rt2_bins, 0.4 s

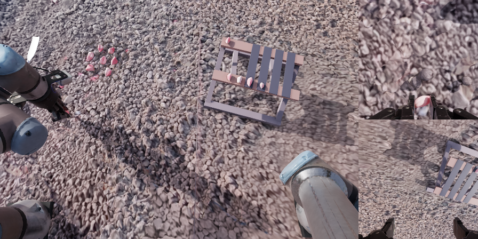R 380 -539 418, 47 2 -88, -2 100 1, 87. L 368 389 53, -1 0 -100, 93 36 -1, 25. Camera 66 -5 764, 34 -2 -94, -3 -100 1

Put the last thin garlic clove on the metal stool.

0 128 128 128 128 128 128 0 128 128 129 128 128 128 255
